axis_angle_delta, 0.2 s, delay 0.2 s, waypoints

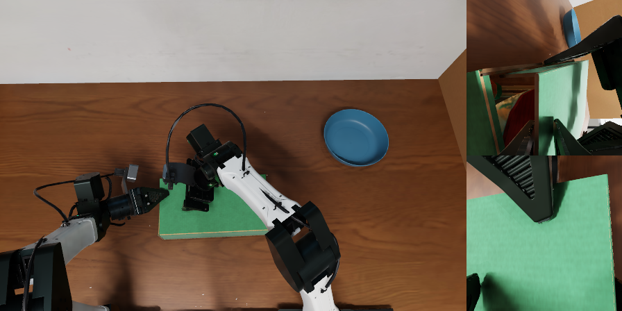R 328 79 95, -10 54 -83, 99 0 -12, 90. L 324 142 95, 37 -88 -30, -18 -39 90, 13. Camera 78 -32 896, 41 -2 -91, -2 -100 1

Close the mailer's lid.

right position: 0.0 0.2 -0.8; rotation: -0.59 0.64 0.50 1.8; gripper: 9.0
left position: 0.6 0.0 -0.7; rotation: -0.09 0.99 -0.12 4.4; gripper: 0.9
